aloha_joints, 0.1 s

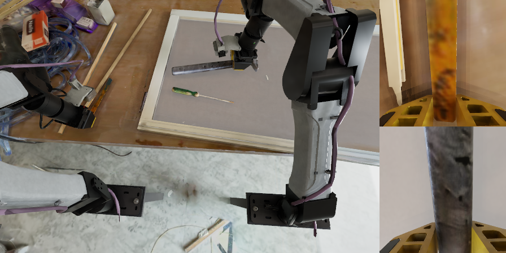R joints 11 142 124 -71 -13 -88, 469 -123 24, -3 22 -98, 99 16 1, 26. L joints 31 91 47 -40 6 44, 235 369 12, 13 -4 -99, -25 -97 1, 18. Camera 27 -8 545, 35 6 -93, 5 -100 -4
[0.533, 1.596, 0.814, -0.703, 0.100, 0.775, 0.19, 0.191, 2.481, 2.170, -1.241, -0.220, -1.538, 0.27]

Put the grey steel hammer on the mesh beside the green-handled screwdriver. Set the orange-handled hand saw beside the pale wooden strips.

[0.533, 1.596, 0.814, -0.703, 0.099, 0.775, 0.00, 0.195, 2.467, 2.163, -1.230, -0.244, -1.554, 0.00]
